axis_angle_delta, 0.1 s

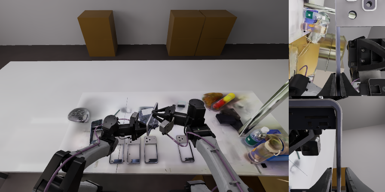R 286 -57 330, 34 93 -11, 22 4 97, 16. L 255 -30 259, 8 -100 2, 22 4 97, 5. Camera -88 -1 843, 69 -1 -72, -2 -100 0

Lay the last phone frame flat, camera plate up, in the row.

right position: -0.3 -0.6 0.0; rotation: -0.26 0.62 0.74 0.1; gripper: 3.6
left position: 0.0 0.0 0.0; rotation: -0.40 -0.91 -0.12 0.1; gripper: 0.0
